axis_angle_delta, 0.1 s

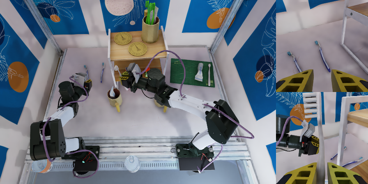R 297 70 301, 39 92 -8, 92 -40 -6, 10. L 375 289 167, 91 -29 -30, -32 -94 -8, 20. Camera -164 -7 960, 50 0 -87, -2 -100 -1

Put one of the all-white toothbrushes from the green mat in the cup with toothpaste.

right position: 0.6 2.8 -0.8; rotation: 0.76 -0.65 0.09 6.4; gripper: 0.0
left position: 0.0 0.0 0.0; rotation: 0.02 -0.70 -0.71 0.1; gripper: 2.1
